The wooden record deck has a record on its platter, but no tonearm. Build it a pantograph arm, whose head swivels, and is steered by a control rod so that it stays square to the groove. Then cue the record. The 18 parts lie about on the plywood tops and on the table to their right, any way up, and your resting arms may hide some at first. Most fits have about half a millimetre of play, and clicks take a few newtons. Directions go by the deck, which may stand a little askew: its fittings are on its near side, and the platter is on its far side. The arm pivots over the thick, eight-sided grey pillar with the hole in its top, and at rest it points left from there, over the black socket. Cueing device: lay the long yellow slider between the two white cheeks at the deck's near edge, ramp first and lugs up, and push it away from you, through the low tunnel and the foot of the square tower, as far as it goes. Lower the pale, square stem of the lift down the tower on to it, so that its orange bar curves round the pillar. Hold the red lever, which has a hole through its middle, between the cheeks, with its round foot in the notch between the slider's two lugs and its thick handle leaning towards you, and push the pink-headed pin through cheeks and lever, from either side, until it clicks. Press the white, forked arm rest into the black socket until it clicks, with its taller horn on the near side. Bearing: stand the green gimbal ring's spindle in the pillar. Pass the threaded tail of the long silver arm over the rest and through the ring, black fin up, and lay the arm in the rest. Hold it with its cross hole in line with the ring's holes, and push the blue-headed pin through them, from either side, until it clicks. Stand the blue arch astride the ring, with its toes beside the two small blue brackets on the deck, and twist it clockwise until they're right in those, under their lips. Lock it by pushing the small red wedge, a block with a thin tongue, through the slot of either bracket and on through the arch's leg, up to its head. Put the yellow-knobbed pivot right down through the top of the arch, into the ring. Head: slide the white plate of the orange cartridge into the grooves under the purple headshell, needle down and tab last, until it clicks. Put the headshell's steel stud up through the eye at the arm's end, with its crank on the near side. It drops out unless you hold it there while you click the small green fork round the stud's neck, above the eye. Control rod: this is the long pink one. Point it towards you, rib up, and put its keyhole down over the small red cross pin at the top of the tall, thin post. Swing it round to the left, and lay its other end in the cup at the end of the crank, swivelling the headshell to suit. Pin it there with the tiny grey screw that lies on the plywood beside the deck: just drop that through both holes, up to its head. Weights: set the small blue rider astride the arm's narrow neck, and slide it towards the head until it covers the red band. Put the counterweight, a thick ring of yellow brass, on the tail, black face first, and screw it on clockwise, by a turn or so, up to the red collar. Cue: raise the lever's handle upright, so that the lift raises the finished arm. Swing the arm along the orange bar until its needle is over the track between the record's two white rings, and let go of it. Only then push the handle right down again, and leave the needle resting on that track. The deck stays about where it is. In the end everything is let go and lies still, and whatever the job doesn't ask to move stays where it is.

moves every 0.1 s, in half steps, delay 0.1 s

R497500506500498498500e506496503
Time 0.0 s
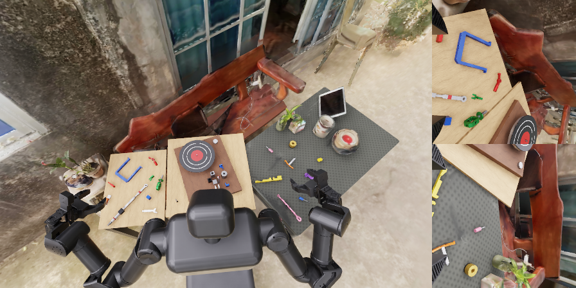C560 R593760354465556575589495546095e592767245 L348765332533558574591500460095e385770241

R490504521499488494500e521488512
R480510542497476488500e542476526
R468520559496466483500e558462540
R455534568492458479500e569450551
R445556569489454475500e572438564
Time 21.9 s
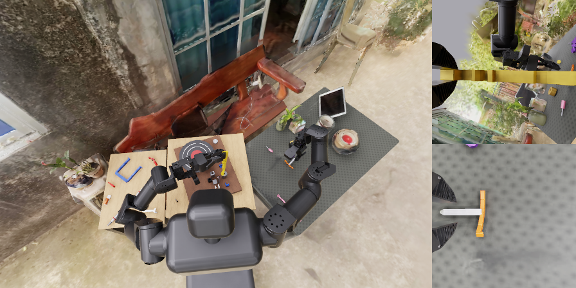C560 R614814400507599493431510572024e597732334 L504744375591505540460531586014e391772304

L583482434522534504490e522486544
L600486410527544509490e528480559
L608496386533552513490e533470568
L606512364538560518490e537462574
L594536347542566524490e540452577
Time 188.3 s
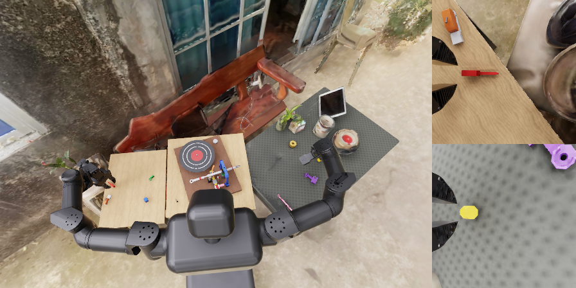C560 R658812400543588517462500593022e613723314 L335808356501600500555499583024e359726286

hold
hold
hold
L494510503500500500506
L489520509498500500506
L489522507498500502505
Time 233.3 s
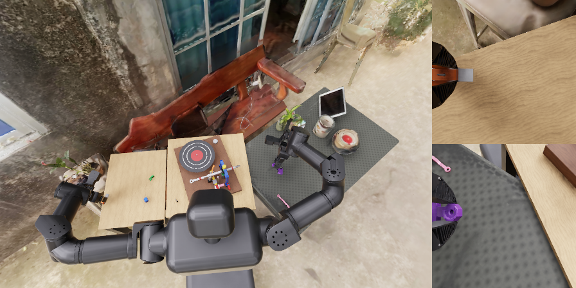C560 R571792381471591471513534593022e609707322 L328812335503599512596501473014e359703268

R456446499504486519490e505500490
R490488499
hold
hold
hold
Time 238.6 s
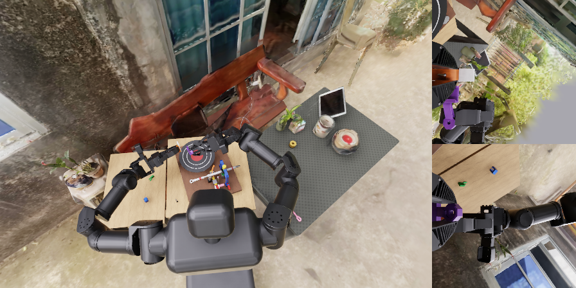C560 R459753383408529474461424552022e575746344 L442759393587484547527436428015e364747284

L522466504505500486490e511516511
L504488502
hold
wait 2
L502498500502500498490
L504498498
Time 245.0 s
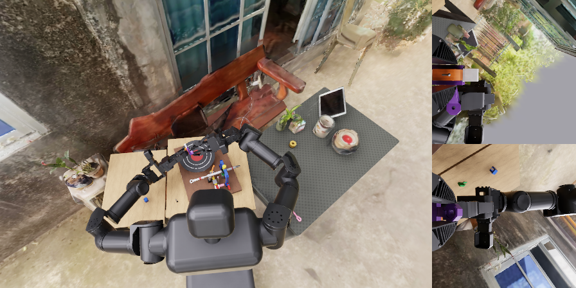C560 R459754383408529474461424552022e575746344 L453761387585472544519437425028e367755284

L496496504
L496496504
L496494504
L498496502
L498496502
L498496502
L498496502
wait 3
L477496492e489486489
L439492472e473458469
L431492465e470450463
L466498480e484472480
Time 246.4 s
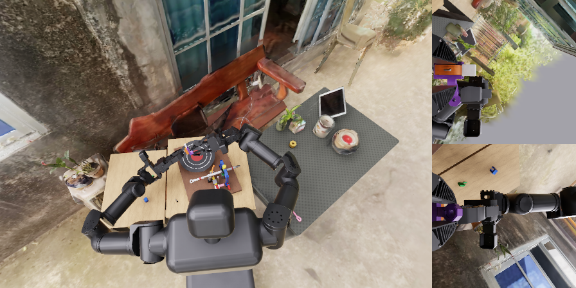C560 R459754383408529474461424552022e575746344 L443759384585471545519438424029e365751281

L495500493
hold
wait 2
L498504504503500506500e500498502
L489510513512494519500e497490506
L473516529526488537500e493482509
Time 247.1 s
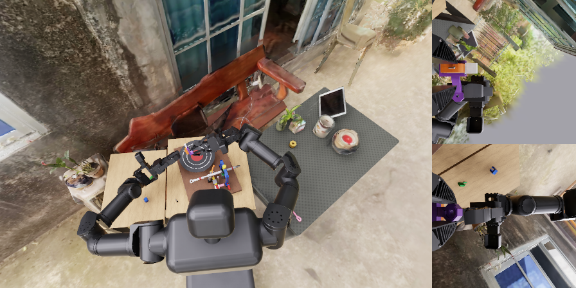C560 R459754383408529474461424552022e575746344 L442760384586475545524441422029e363747279

L460516540537484550500e493474513
L449508545545482555500e491470513
L444498540548484557500e491466511
L444492534549488555500e491466509
L449488525543490549500e491470505
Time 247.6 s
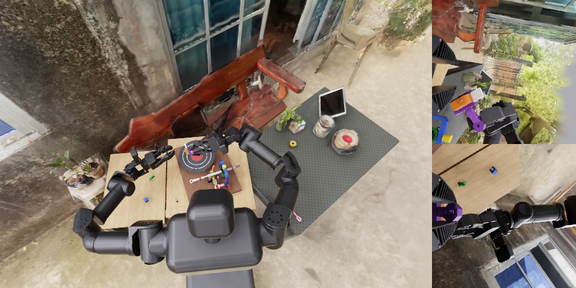C560 R459754383408529474461424552022e575746344 L431763392586496550550488414029e361741281

L460490516534494538500e494478501
L475492509520498522500e496486502
L489496507507498509500e498494502
L496498504
hold
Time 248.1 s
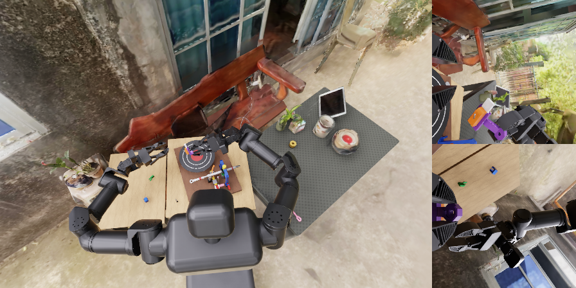C560 R459754383408529474461424552022e575746344 L424761395584505554552518416029e360737282

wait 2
L500500502e500500500
L497504506504498504500e502502502
L495510514507496509500e501504506
L492514521509494511500e503508510
L491518525513494513500e505508515
L491520529514494518500e506510519
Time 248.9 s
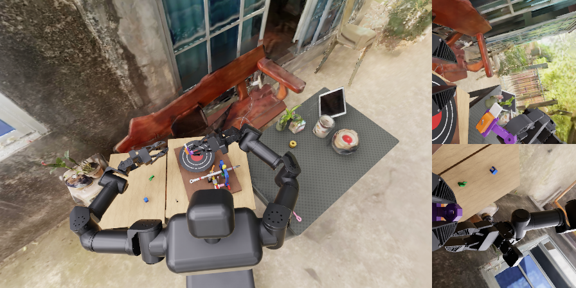C560 R459754383408529474461424552022e575746344 L423763398582508557553526419029e361737283

L491524533518492520500e508510521
L490524537520492522500e508510525
L494528538521494526500e509510529
L496524540525494529500e511508531
L498524540527496529500e512506535
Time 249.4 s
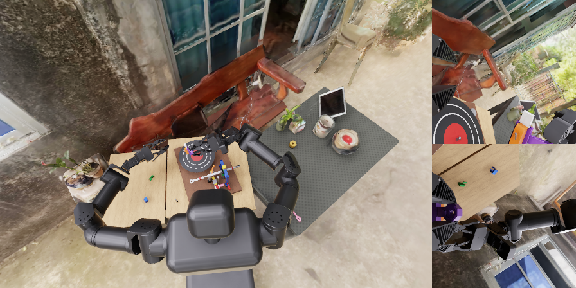C560 R459754383408529474461424552022e575746344 L421770406576514564549551429029e363740289

L502524538527500531500e514504540
L506522537529504533500e516502542
L509520533531506533500e516500544
L511522529531508533500e518496544
L514524524531512535500e517490546
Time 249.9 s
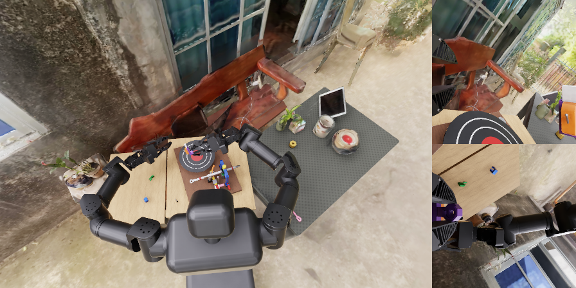C560 R459754383408529474461424552022e575746344 L423777415573519566526582448029e367740300

L516526520530516537500e519486548
L513526515528518537500e521482546
L507526511526520537500e521480546
L499528508524522539500e522476544
L491528505520524540500e524472545
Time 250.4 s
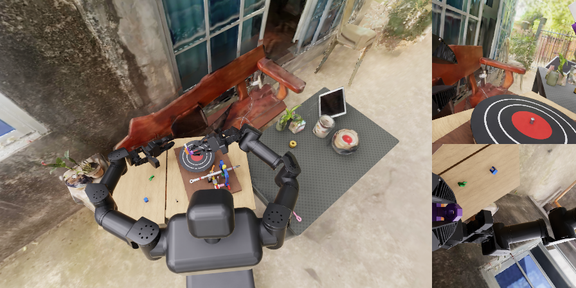C560 R459754383408529474461424552022e575746344 L426785418576528559487595470029e372736312

L482526502518524540500e522468542
L470524501514524538500e522464538
L460522498510522539500e522462536
L450516501508520539500e521460532
L440508498506518537500e521462528
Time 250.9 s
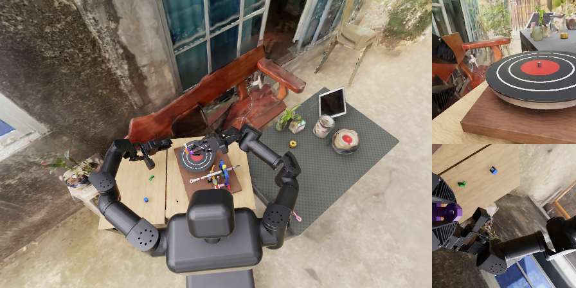C560 R459754383408529474461424552022e575746344 L418793416574549546451586488029e377728321

L432500499504516537500e521462526
L428492499503514534500e520462524
L426486498501510532500e520462522
L426480498499508530500e518466518
L428478499499506528500e518470516
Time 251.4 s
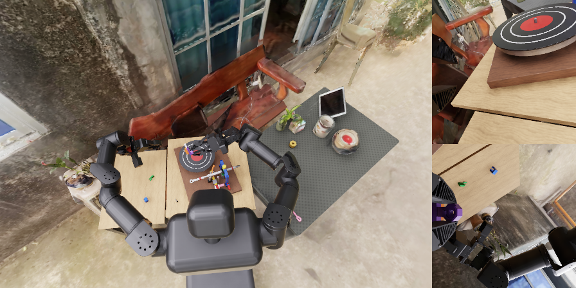C560 R459754383408529474461424552022e575746344 L402792415563568539428569496029e382720326

L439472502500504522500e515472512
L444474498498502520500e513476509
L454478499498500516500e509480507
L468482499499500510500e504484502
L480488498499500508500e502490500
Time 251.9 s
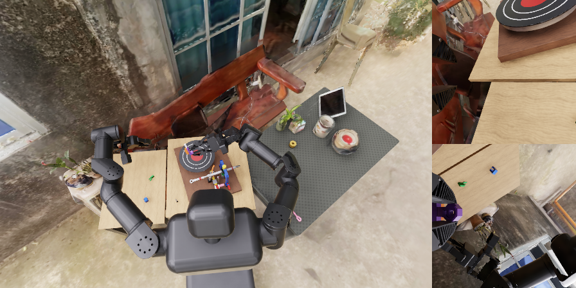C560 R459754383408529474461424552022e575746344 L388787414551578536417556497029e385714329

L492494501e498494498
L500496502
hold
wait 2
L504504496498502500500e502500500
L512518485493508505500e507502507
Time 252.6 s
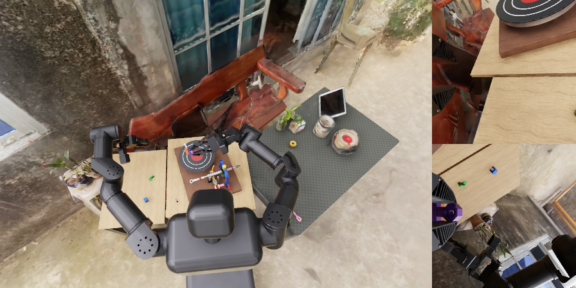C560 R459754383408529474461424552022e575746344 L387786414549579536416554497029e386713330

L521542470485518513500e515504512
L531560451478528516500e526508521
L537574437472534521500e534510524
L526578422465538527500e540514526
L527574414461542528500e549516531
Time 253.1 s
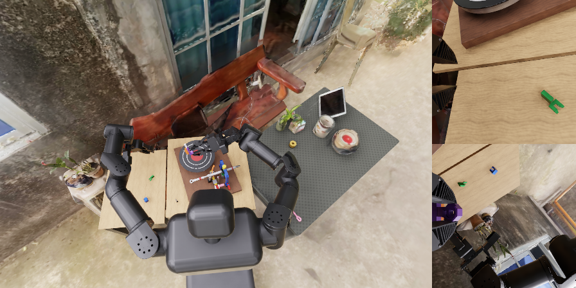C560 R459754383408529474461424552022e575746344 L392798403542590511409541507029e391715334

L517568411459546532500e551518529
L503558412458546536500e553520528
L500546420460546536500e556520526
L491530429460546538500e558520524
L488516440462544538500e558522520
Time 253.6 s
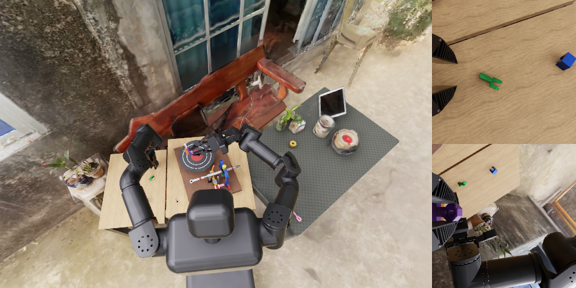C560 R459754383408529474461424552022e575746344 L394811383508594467408520534029e405719341

L489508455468542539500e556520518
L491500467472538535500e553518513
L496494478475534532500e549518511
L497492486479530530500e543518508
L501492490485526525500e536514506
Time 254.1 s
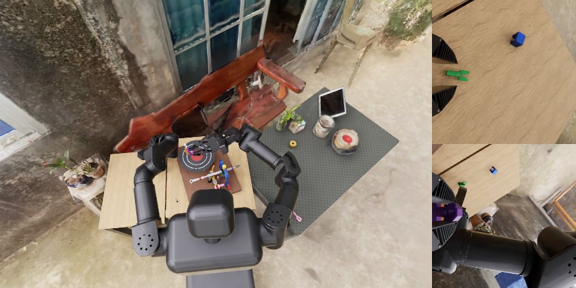C560 R459754383408529474461424552022e575746344 L392811375465579449421504561029e418723345

L503494494490518517500e524508502
L502496496493510509500e516506502
R498496504 L504502498496506504500e510506501
R497492506 L508506499
R497492508 L508506499
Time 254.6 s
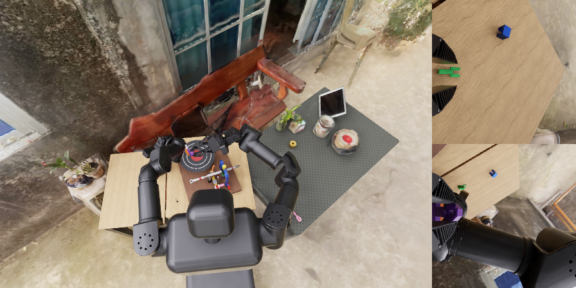C560 R460755382409531473459424551022e575746344 L391809374452571449427500568029e423725345

R497492508 L508506499
R497490508 L508506497
R497490508 L508506497
R497492508 L508506497
R497490508 L508506499
R497490508 L508506499
R495490508 L506504499
R495490508 L506504499
R497490508 L506504499
R497490510 L506504501
R497490510 L506504501
R497490510 L506502501
R497490510 L506502499
R497490510 L506502499
R497490510 L506502501
R497490512 L506502501
R497490512 L504502500
R490504499502502496490e498500502 L504502500
R475536469510496485490e494508499 L506502501
R461574434521488472490e488516497 L506502501
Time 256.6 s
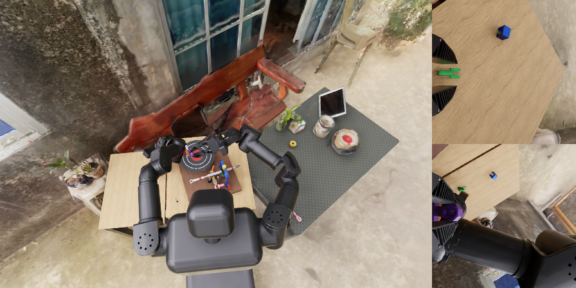C560 R458758380411536473455425548023e575747344 L391810374452571448428501569029e423725345

R457594411528484467490e484524496 L504500502
R461584410531484471490e484526494
R471560427528486479490e486522495
R483532454519492488490e490514495
R492510479508496497490e496506498
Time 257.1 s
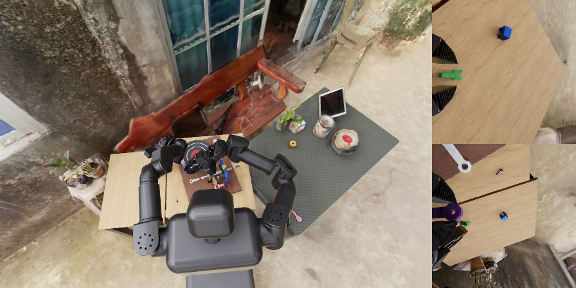C560 R450776364424561476435429526022e572751343 L392810374451571449429501570029e424725345

R497502492
hold
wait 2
R495510489505498494490e494502501
R483534470516496482490e479506504
R471550449527494471490e463510508
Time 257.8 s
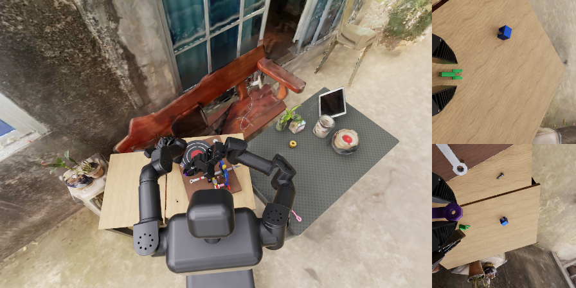C560 R449779362428566479431431521022e570752343 L392810374451571449428501570029e423725345

R463542434536494467490e451512509
R464518436539496474490e449512509
R467494444532498485490e457510506
R480486464521500494490e474504503
R492492481508500499490e490500501
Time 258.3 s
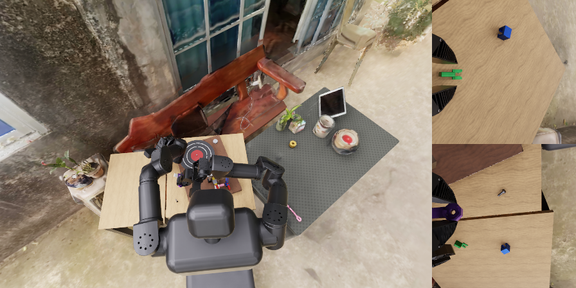C560 R442785349444583500417444502022e560754345 L392810374451571449428501570029e423725345

R498498496
hold
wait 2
R504508496501500494490e493494505
R513528489503504474490e474476517
R530550483507506452490e449456529
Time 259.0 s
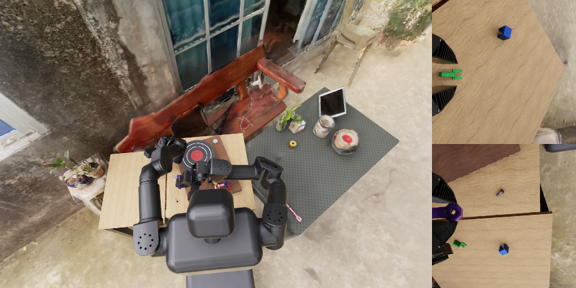C560 R442786348449586503414449502022e557753346 L392810374451571449428501570029e423725345

R550558481510508439490e436438534
R569556491515512435490e437432530
R570540499516512445490e445438523
R552522505512510463490e467456513
R524508504506504484490e485480505
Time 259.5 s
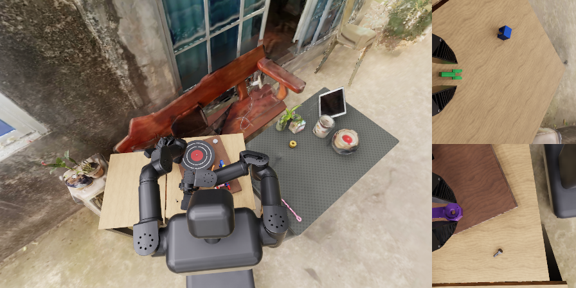C560 R455798345495599514400493507022e544740352 L392810374451571449428501570029e423725345

R514504505501502494490
R512504505
R509504507
R509504507
R509502507
R510502505
R510502505
R510502505
R510502505
R510502505
R510502505
R510502505
R508502505
R508502505
R508502505
R506504503
R502504502
R500504502e489468507
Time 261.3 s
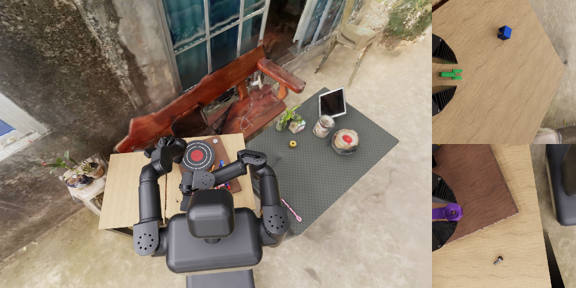C560 R457798345498599515400497508022e542738353 L392810374451571449428501570029e423725345

R498504500e487458509
R498500504
R498502500498498500490
R494504497494498499490
R492502497492498501490e496478504
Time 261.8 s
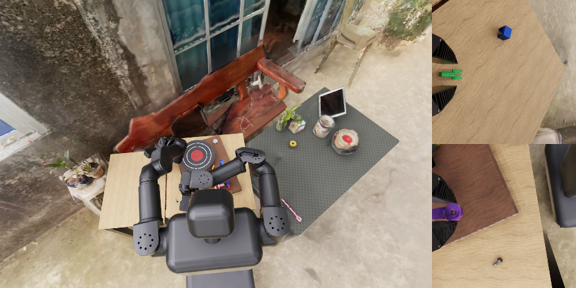C560 R457799345500599514400499508022e540733354 L392810374451571449428501570029e423725345

R492500497494498501490e497472506
R498498504488494501490
R500500498476490502490
R499498506484494502490
R500498504484494502490
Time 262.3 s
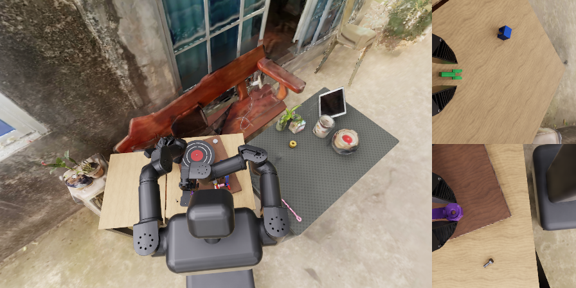C560 R457800345500600501400500504022e542730355 L392810374451571449428501570029e423725345

R500500498476490504490e510496501
R499500506481496504490e508492503
R501498508482496502490
R504500498474490501490
R500500504482494500490
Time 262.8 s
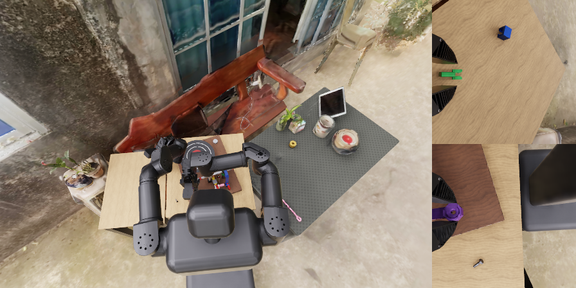C560 R457800344500598483400499496022e544730355 L392810374451571449428501570029e423725345

R498500504
R494498497
R496498496
R496498496
R496498496
R496498496
R496498496
R496498496
R496500496
hold
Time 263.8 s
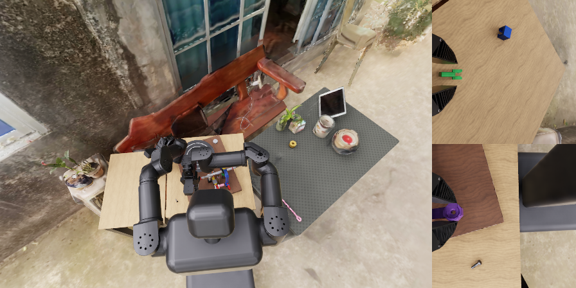C560 R458800345500597478400499495022e543732354 L392810374451571449428501570029e423725345

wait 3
R502498500500500498490
R506498503502500496490
R508498505503498494490
R508498505503498494490
R508500505501498494490e492476503
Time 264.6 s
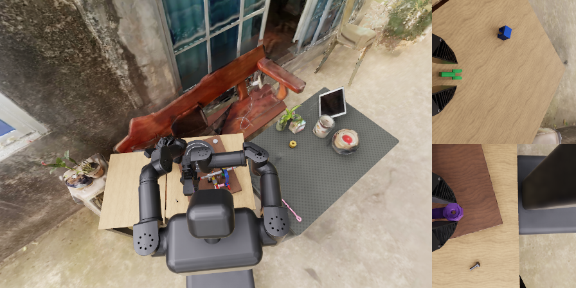C560 R458799344503598478400502494022e542731355 L392810374451571449428501570029e423725345

R508500505e492474503
R507498509503500494490
R507500507503500494490
R507500507503498494490
R507500507503500494490
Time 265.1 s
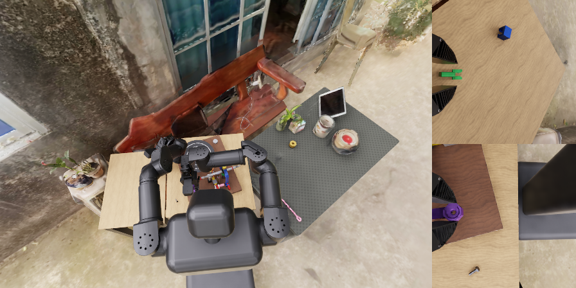C560 R459799345507597479400505492022e541727355 L392810374451571449428501570029e423725345

R507500507501500494490
R508500505501500494490e490476501
R508500505e492474501
R505498507
R504500504
